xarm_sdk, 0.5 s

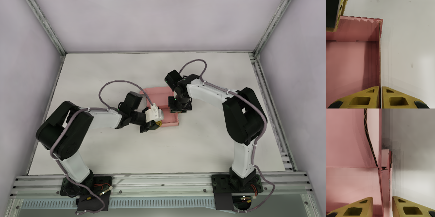R 323 -73 47, 8 13 -99, 4 -99 -13, 16. L 261 7 40, 5 -79 -61, -100 -7 2, 1. Camera -112 -5 852, 49 -1 -87, -2 -100 0
right.set_servo_cartesian([322.7, -73.1, 47.1, -172.7, -5.1, 1.7])
right.set_gripper_position(142)
left.set_servo_cartesian([261.3, 7.4, 39.8, 178.0, -52.6, -84.2])
left.set_gripper_position(11)

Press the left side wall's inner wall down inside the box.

right.set_servo_cartesian([322.9, -81.7, 41.3, -179.4, -5.1, 2.0])
right.set_gripper_position(143)
left.set_gripper_position(0)
